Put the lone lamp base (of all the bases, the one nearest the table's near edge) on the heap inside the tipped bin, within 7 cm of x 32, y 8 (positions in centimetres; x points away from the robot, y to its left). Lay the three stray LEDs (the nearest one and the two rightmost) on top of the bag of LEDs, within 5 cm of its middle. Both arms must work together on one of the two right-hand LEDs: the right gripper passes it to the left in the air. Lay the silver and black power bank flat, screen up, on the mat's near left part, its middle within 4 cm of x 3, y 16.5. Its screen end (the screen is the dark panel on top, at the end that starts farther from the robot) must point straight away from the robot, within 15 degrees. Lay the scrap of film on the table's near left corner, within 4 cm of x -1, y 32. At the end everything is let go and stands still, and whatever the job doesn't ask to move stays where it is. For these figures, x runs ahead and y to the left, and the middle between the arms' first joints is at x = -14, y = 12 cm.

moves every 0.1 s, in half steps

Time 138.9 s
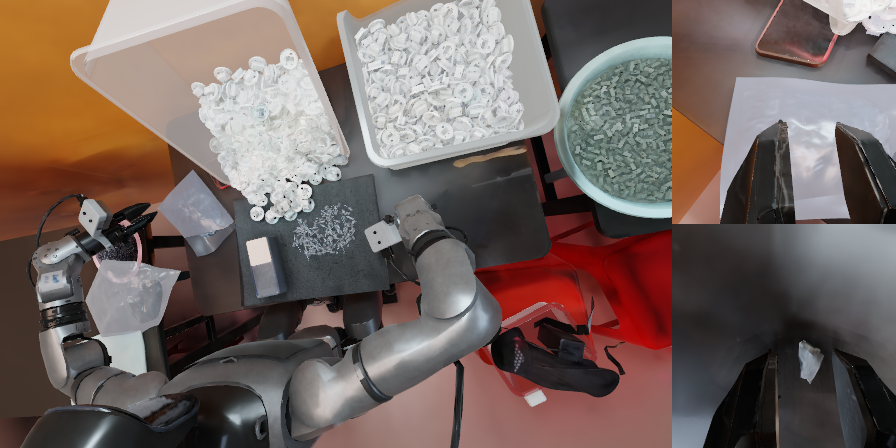C578 R502674253500600495458505591024e513589230 L368645261551565556575499433020e363608192

R502512502
R500500500
hold
R500498498
R502500500
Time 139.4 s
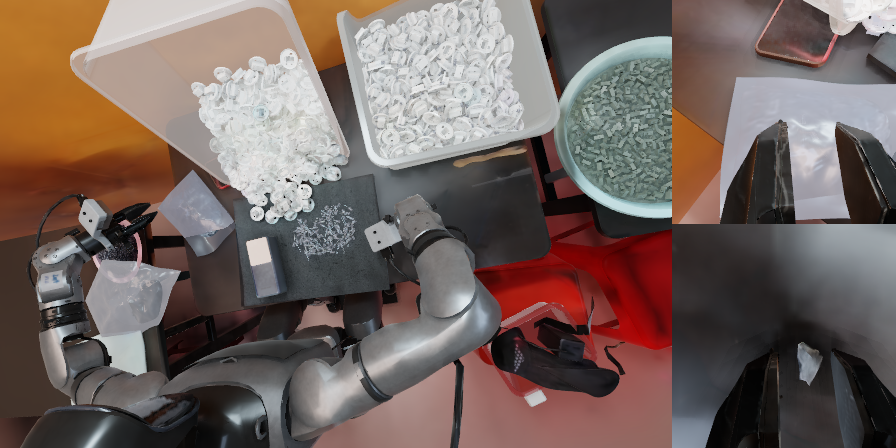C578 R502674253500600495458505591023e513589230 L368645261551565556575499433020e363608192

R502502498
R503504495
R502506491
R504506491
R504506491498500500485
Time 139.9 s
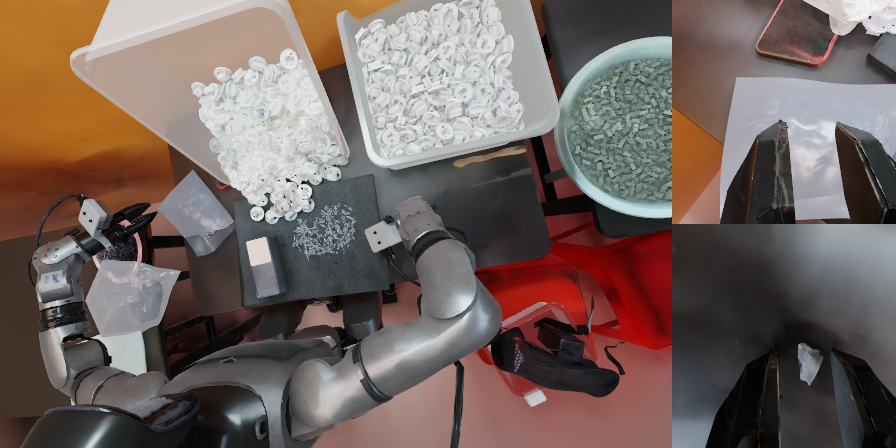C578 R502674253500600496459503591020e513589230 L368645261551565556575499433020e363608192

R502506491498500500485
R504506489496500499492
R504506489
R504506489
R504506489
R504506489
R504506489
R504506489
R504506489
R504506489
R504506489
R504506489
R504506489
R503500495
R502496502
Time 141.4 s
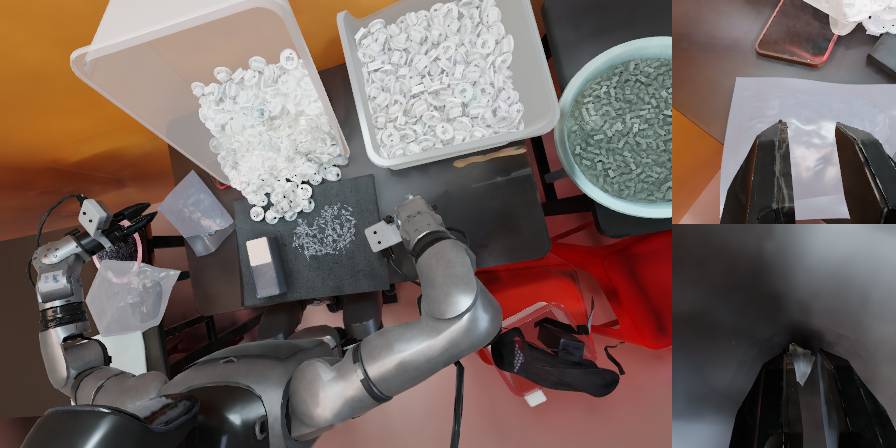C578 R502674253500600496459504591011e513588230 L368645261551565556575499433020e363608192

R502490502
R499486506
R482454499
R466424490499498504500
R439416477497498507500
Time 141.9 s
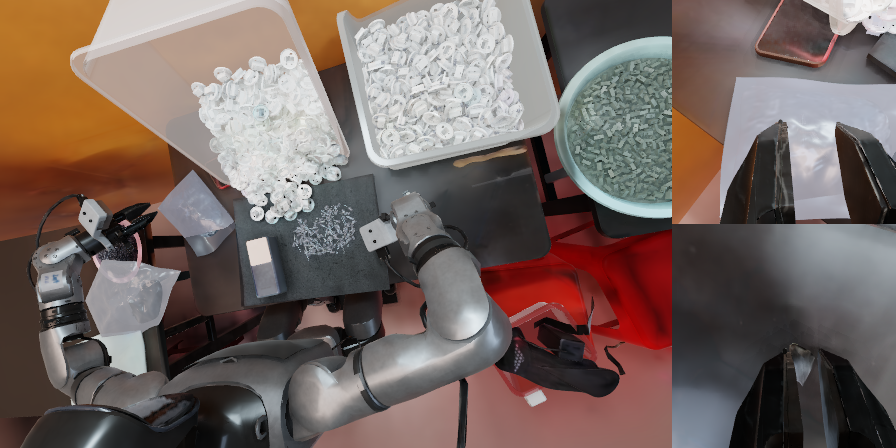C578 R499664253499600496459504591011e514584227 L368645261551565556575499433020e363608192

R418430464493498507500
R405438459493498507500
R403438461495498507500
R405436461495498507500
R405436461493500507500
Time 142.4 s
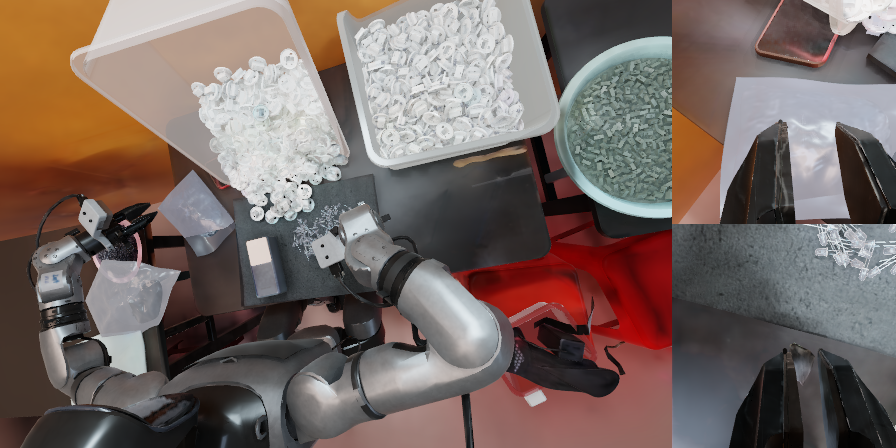C578 R481651247494600493458504591011e514579226 L368645261551565556575499433020e363608192

R407436458493500507500
R409436458493500507500
R409436460495500507500
R410436462495500507500
R442458474497502505500
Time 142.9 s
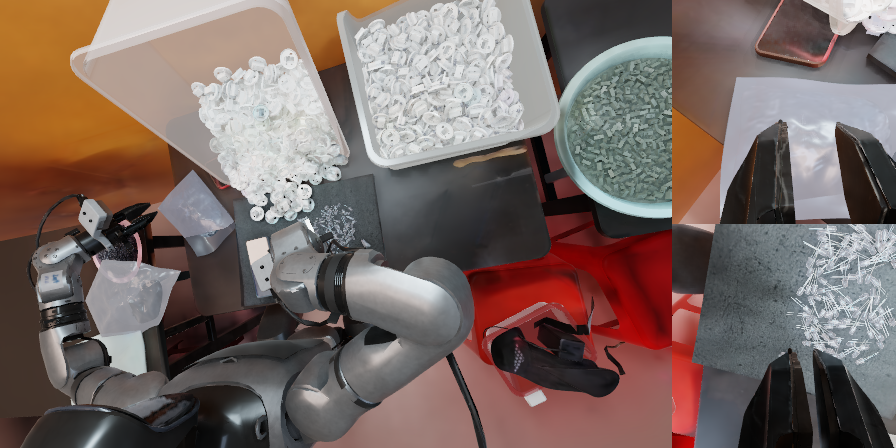C578 R461638238488599489455505589006e504573234 L368645261551565556575499433020e363608192

R500500500500500500500
R500500500500500500500
R494496501
R485490495
R494496503
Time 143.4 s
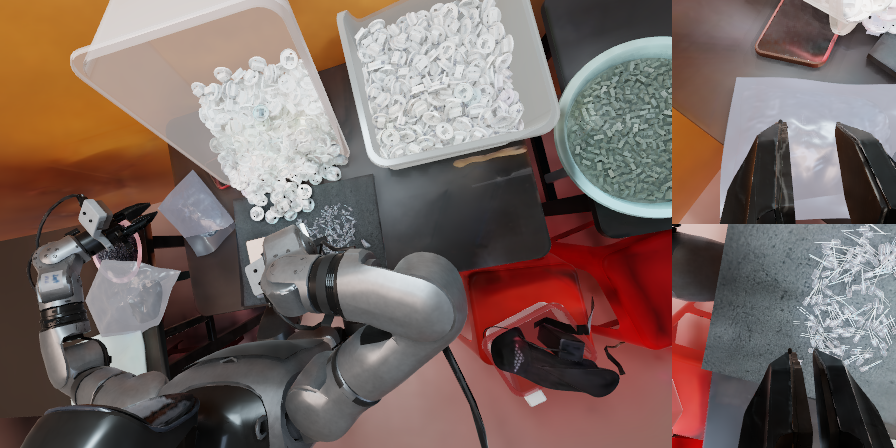C578 R459636236488598487456506590006e503572235 L368645261551565556575499433020e363608192

R496498503
R497498505
R503508506502508500522
R509518506502518500522
R516526507502526500513
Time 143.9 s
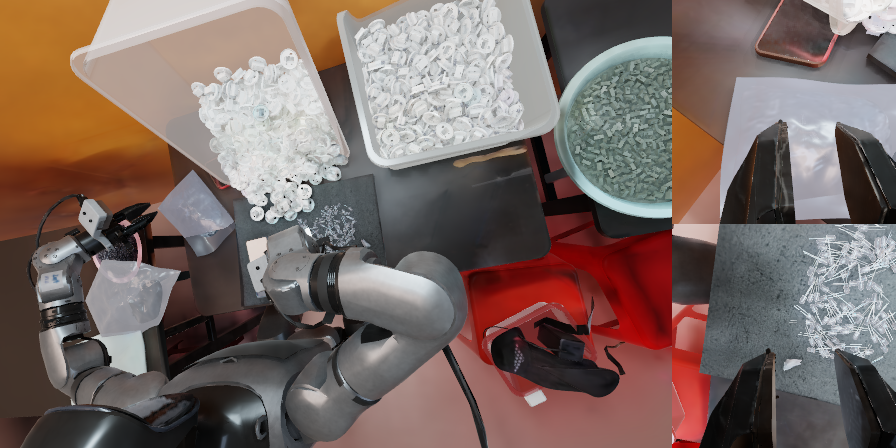C578 R460638237487599489461505592027e503573235 L368645261551565556575499433020e363608192

R513518504502520500500
R513518504500520498500
R515522503500522498500
R519528505500528498500
R515518503500520498500
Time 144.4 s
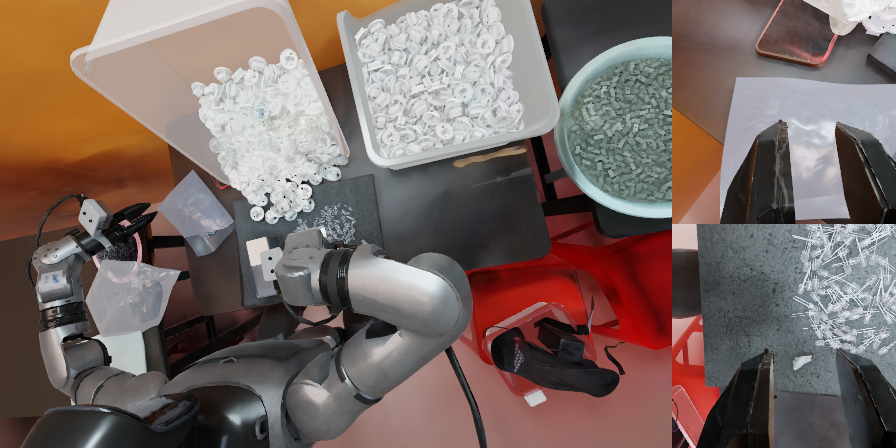C578 R462642238486599492476504597028e504575235 L368645261551565556575499433020e363608192

R515518503500520498500
R517522503500522498500
R519528505500528498500
R513520502500518498500
R513520502500520498500
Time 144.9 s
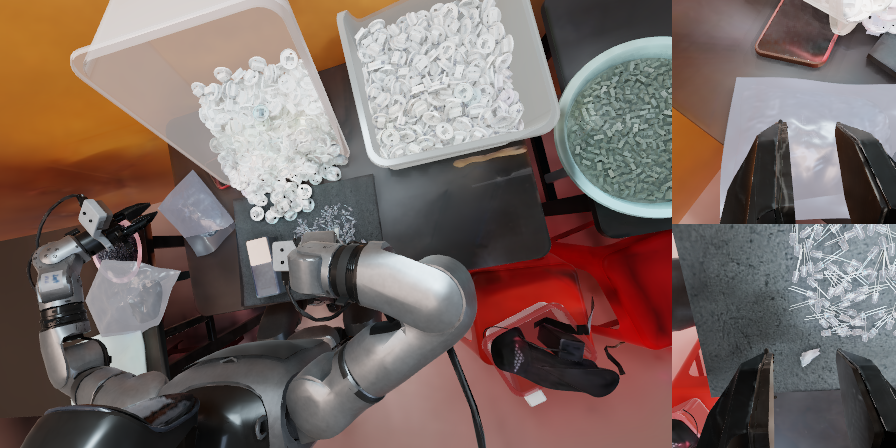C578 R465647239487599495493504600028e506578235 L368645261551565556575499433020e363608192

R517522503500522498500
R519528503500528498500
R513518502500518500500
R513518502500520500500
R515522503500522500500
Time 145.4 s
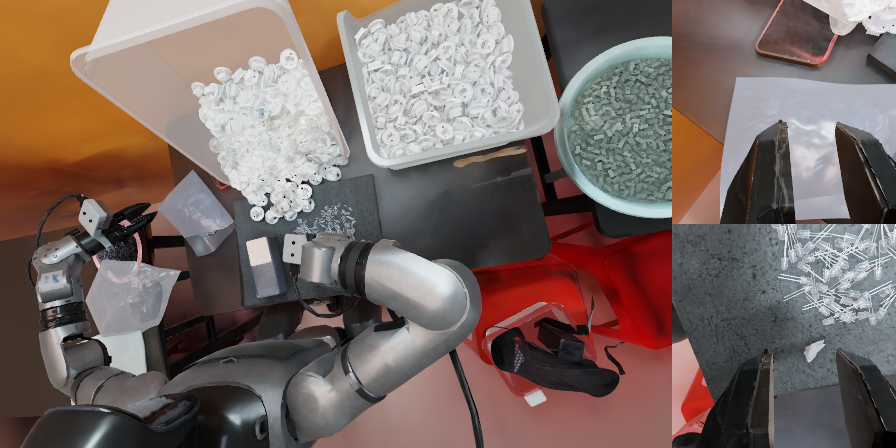C578 R469652240487599498509503600028e507580234 L368645261551565556575499433021e363608192

R517528503500528500500
R510518500500518500500
R510516500500518500500
R513518502500520500500
R514522501500524500500
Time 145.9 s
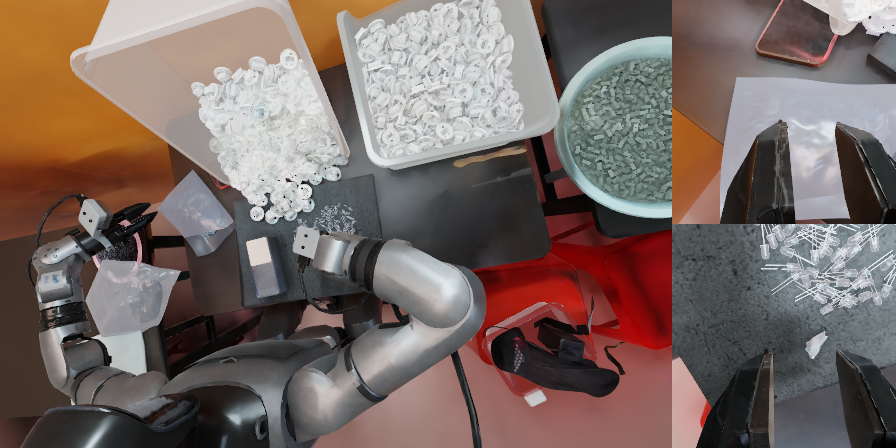C578 R471656241487599501524503597028e509582234 L368645261551565556575499433021e363608192

R513520502500520500500
R510518500500518500500
R510518500500516500500
R510516500498516500500
R510514500498516500500
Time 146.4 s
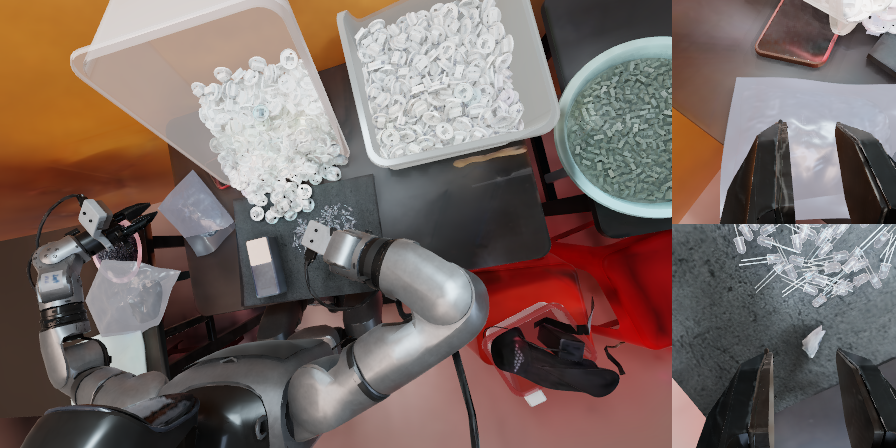C578 R474660242488599503537502593028e510584233 L368645261551565556575499433021e363608192

R510512500500514498500
R508512499500512498500
R506510497500510500500
R503510495498508500500
R503508495498508500500
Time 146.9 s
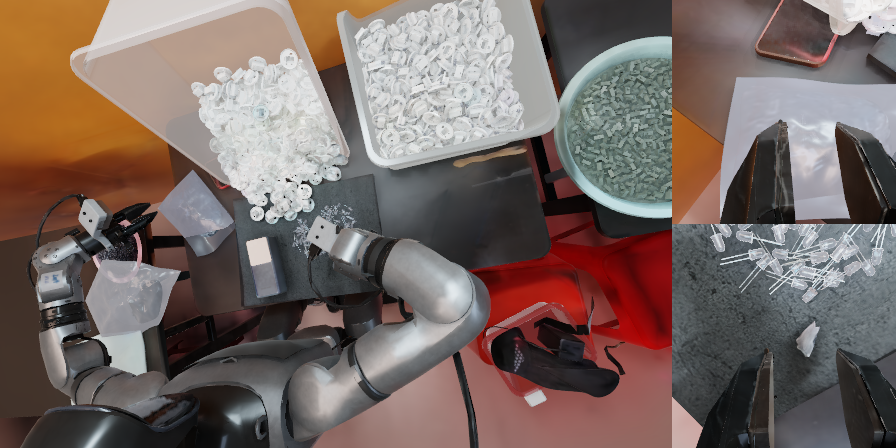C578 R475662242489599504544501590028e510585233 L368645261551565556575499433021e363608192

R506508497498508500500
R505510495498508500500
R506510497498510500500
R506510497500510500500
R506510497498510500500
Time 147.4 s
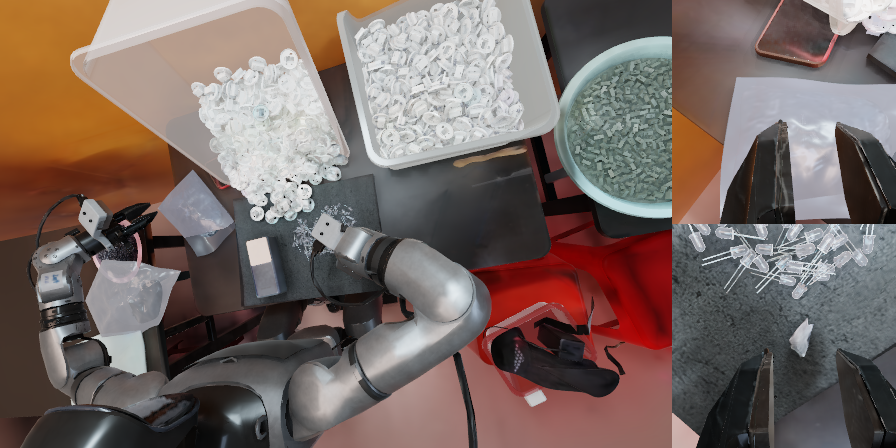C578 R476664243490599505549501587028e511586233 L368645261551565556575499433021e363608192

R506510497498508500500
R506508497498508500500
R505508495498508500500
R503506495498506500500
R503504495
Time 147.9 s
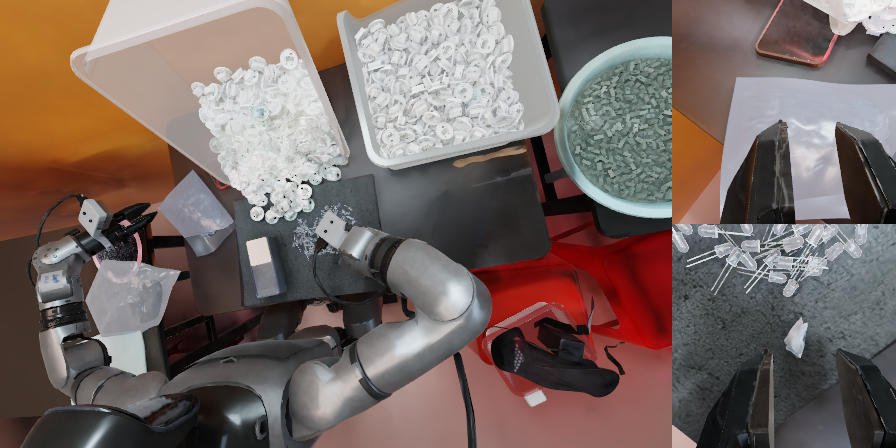C578 R477665243490599506554501584028e511587233 L368645261551565556575499433021e363608192

R501502494
R501502494
R501502494
R501502494
R499502494
R499500496
hold
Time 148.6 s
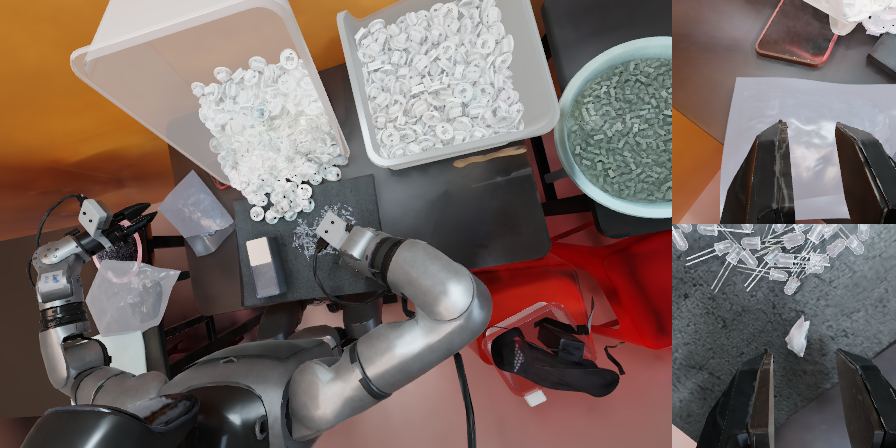C578 R478666243490599505555501584028e511587232 L368645261551565556575499433021e363608192

hold
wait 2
R500504498500504500493
R500506498500506500493
R500510498500508498500
R498510498500508498500
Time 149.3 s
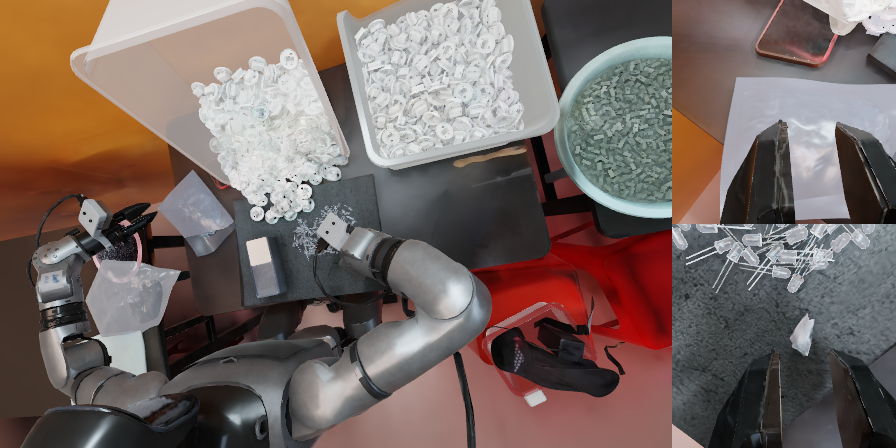C578 R478667242491599505557501582022e511588233 L368645261551565556575499433021e363608192

R500510498500508500500
R500508500500508500500
R500508500
R500510502500506498500
R498510500
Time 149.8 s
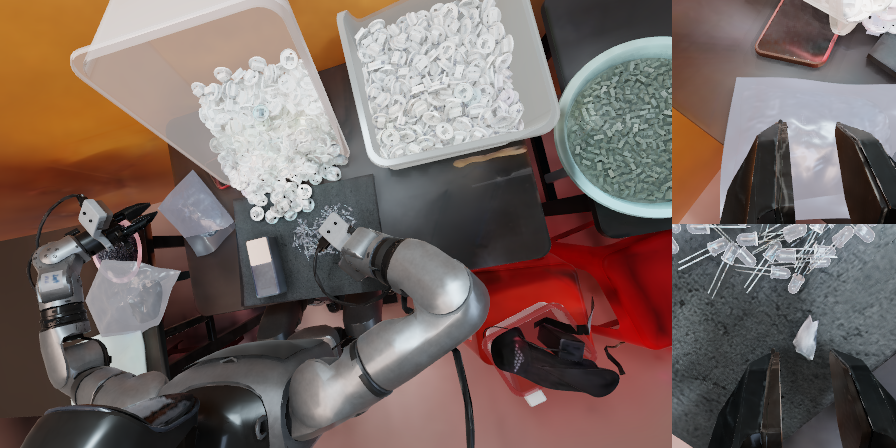C578 R478669241491599505561501579022e511589233 L368645261551565556575499433021e363608192

R498510500500504500500
R500510500500504500500
R500510500
R498510500
R498510500
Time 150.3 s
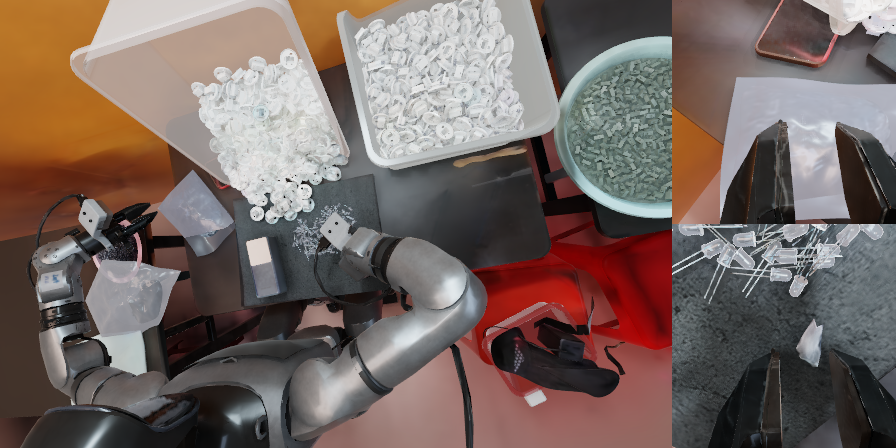C578 R477670241492600505563502578022e510590234 L368645261551565556575499433021e363608192

R500510502
R501510504
R500500500
hold
R500498498
hold
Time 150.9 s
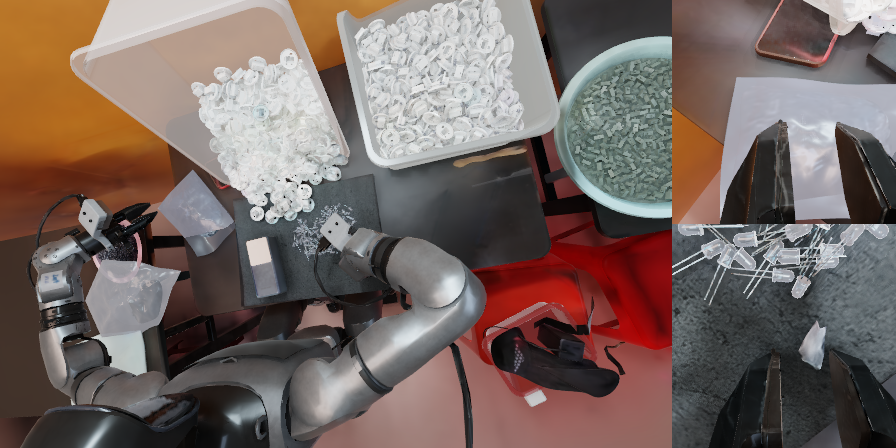C578 R477671241492600505563502577021e510591234 L368645261551565556575499433021e363608192

R502502498
R504504497
R504504497
R504504497500500500488
R504504497498500500488
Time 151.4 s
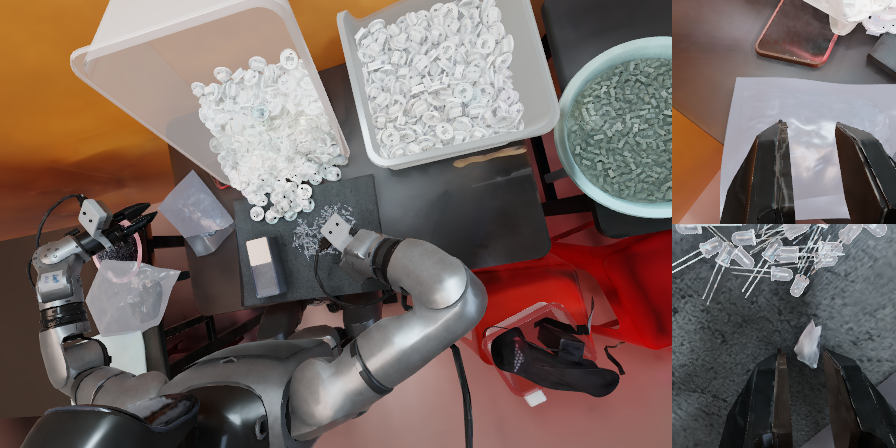C578 R478671241491599506564501577016e510591234 L368645261551565556575499433021e363608192

R503504495498500500493
R503504495
R503504495
R503504495
R504504497
R504504497
R503504495
R503504495
R503504495
R503504495
R503504495
R503504495
R503500495
R503496495
R503496495
